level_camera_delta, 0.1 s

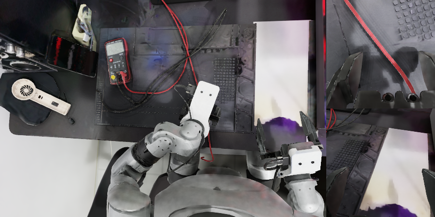R 143 593 27, -15 25 95, 99 -2 16, 84. L -24 687 71, 18 83 52, 95 0 -32, 64. Camera 708, -20 98 9, 98 20 0

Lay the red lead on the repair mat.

R500500500 L500502501500501500501
